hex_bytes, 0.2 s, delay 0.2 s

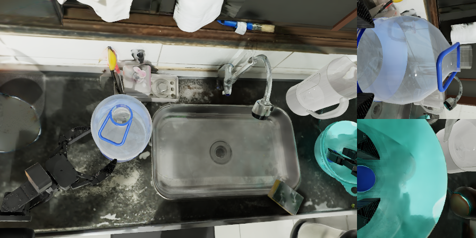R 764 818 125, -2 85 53, 100 0 5, 64. L -63 710 116, 75 21 63, 64 1 -76, 101. Camera 865, 18 95 26, 98 -19 0

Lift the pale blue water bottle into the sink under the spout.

8737FD6DF8028027FC60A8008008008008008000E9
